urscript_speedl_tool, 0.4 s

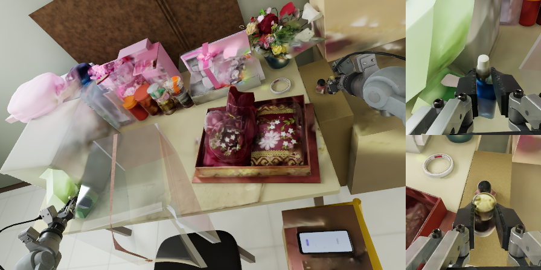R 171 706 636, -17 63 76, 98 2 20, 22. L -855 666 357, -25 42 87, 96 0 28, 15. Camera 862, -33 75 58, 92 40 0

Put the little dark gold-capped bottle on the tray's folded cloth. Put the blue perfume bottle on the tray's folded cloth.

speedl(in_tool([0.022, -0.271, 0.022, 0.12, 0.02, -0.14]), a=5) # right
rq_move(255) # right
speedl(in_tool([0.252, 0.004, -0.113, -0.01, 0.16, 0.01]), a=5) # left
rq_move(255) # left
